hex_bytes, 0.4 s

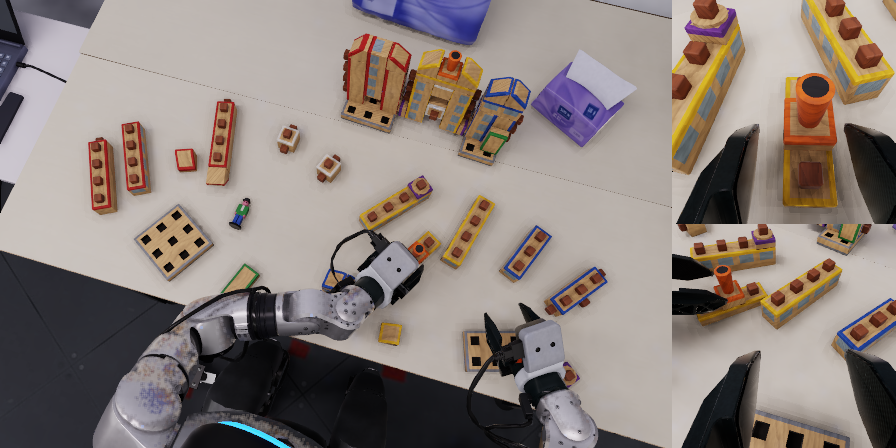R 244 746 87, -20 49 85, 97 -5 26, 49. L 115 815 189, 63 50 60, 69 1 -73, 48. Camera 857, 0 96 29, 100 0 0

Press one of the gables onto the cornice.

8008008008008008006867C48A865A5CC7C59DD66F
